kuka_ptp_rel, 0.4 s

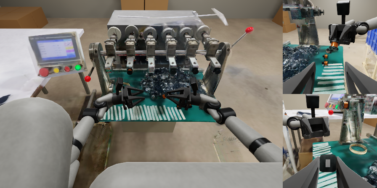R joints -3 35 -17 -90 32 -16 -67, 518 -72 159, 21 98 1, 98 -21 0, 24. L joints -1 25 -10 -85 28 -16 -77, 519 57 158, 13 -99 7, -99 -13 -1, 44. Torso joints 629. Base. Camera 63 58 629, 70 0 -71, 0 -100 0

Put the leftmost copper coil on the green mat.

R: PTP_REL {A1 4.89, A2 11.57, A3 0.01, A4 -13.52, A5 -1.89, A6 7.65, A7 19.26}
R: GRIP(18.5)
L: PTP_REL {A1 7.56, A2 9.75, A3 0.61, A4 -20.41, A5 -0.58, A6 9.71, A7 22.80}
L: GRIP(43.6)
